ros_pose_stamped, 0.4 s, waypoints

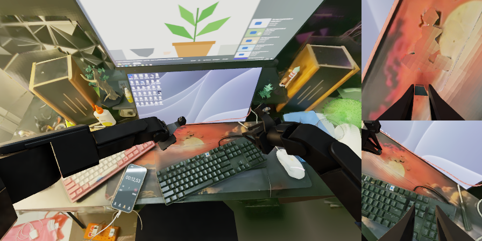R 461 -205 163, 50 43 -75, 65 -76 0, 28. L 500 72 18, 16 -26 -95, -86 -51 -1, 20. Base. Camera 218 24 655, 51 0 -86, -1 -100 -1
right_pose: {position: {x: 0.4611, y: -0.2050, z: 0.1626}, orientation: {x: -0.878, y: -0.325, z: -0.330, w: 0.122}}
right_gripper: {position: 0.0282}
left_pose: {position: {x: 0.4996, y: 0.0716, z: 0.0178}, orientation: {x: 0.858, y: -0.491, z: 0.135, w: 0.073}}
left_gripper: {position: 0.0204}
base: {forward: 0.0000, left: 0.0000, turn_left: 0.000}

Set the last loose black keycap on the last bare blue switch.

right_pose: {position: {x: 0.4612, y: -0.2048, z: 0.1625}, orientation: {x: -0.878, y: -0.325, z: -0.330, w: 0.122}}
right_gripper: {position: 0.0299}
left_pose: {position: {x: 0.4986, y: 0.0733, z: 0.0172}, orientation: {x: 0.858, y: -0.491, z: 0.130, w: 0.070}}
left_gripper: {position: 0.0298}
